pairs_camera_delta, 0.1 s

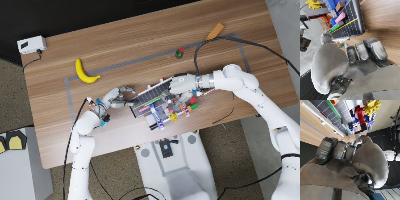R 83 11 900, -27 51 82, 84 53 -5, 13, tips -58 -153 227, -57 -173 227, -28 -145 132, -7 -147 129, 13 -153 122. L -76 -4 981, 84 26 48, -19 -69 70, 61, tips -73 133 219, -76 208 220, -33 152 123, -12 154 120, 8 159 113. Camera 1133, 0 -11 -99

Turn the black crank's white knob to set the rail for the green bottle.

R: position x=+18 y=-3 z=+0 rotation rx=-0.1 ry=+0.0 rz=+0.2 grip=-13 thumb thumb_x=+0 thumb_y=+1 thumb_z=+0 index index_x=+0 index_y=-1 index_z=+0 | L: grip=+2 thumb thumb_x=+0 thumb_y=+1 thumb_z=+0 index index_x=+0 index_y=+0 index_z=+0 middle middle_x=+0 middle_y=+0 middle_z=+0
